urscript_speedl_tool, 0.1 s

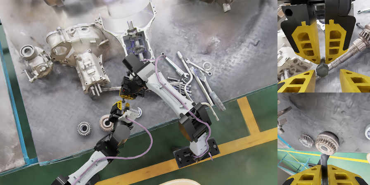R -62 1035 205, -50 81 -30, 86 44 -24, 7. L -66 1036 168, 10 33 94, 85 46 -26, 29. Camera 1187, 0 98 21, 100 0 0

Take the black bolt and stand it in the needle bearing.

speedl(in_tool([0.000, 0.000, 0.000, 0.00, 0.00, 0.00]), a=5) # right
rq_move(250) # right
speedl(in_tool([0.005, 0.002, -0.002, 0.00, 0.00, 0.00]), a=5) # left
rq_move(188) # left
